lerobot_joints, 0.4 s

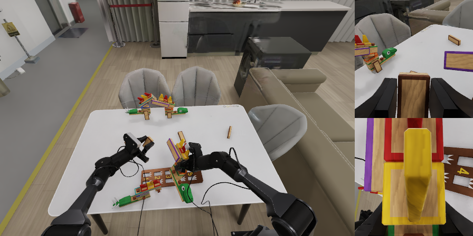R joints 32 85 -64 35 43 4, 276 -14 209, 24 62 -75, 24 -78 -57, 31. L joints -1 81 -50 81 -39 -55, 388 142 270, 71 -64 -28, -70 -69 -20, 31. Camera -68 23 907, 69 -3 -72, -5 -100 0
{"right_j1.pos": 32.4, "right_j2.pos": 85.0, "right_j3.pos": -63.9, "right_j4.pos": 34.5, "right_j5.pos": 42.9, "right_j6.pos": 4.1, "right_grip.pos": 39, "left_j1.pos": -0.8, "left_j2.pos": 81.4, "left_j3.pos": -50.0, "left_j4.pos": 81.2, "left_j5.pos": -39.2, "left_j6.pos": -54.8, "left_grip.pos": 38}

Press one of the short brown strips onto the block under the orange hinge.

{"right_j1.pos": 32.4, "right_j2.pos": 85.0, "right_j3.pos": -63.9, "right_j4.pos": 34.5, "right_j5.pos": 42.9, "right_j6.pos": 4.1, "right_grip.pos": 0, "left_j1.pos": -0.8, "left_j2.pos": 78.3, "left_j3.pos": -44.5, "left_j4.pos": 88.3, "left_j5.pos": -50.2, "left_j6.pos": -62.4, "left_grip.pos": 0}
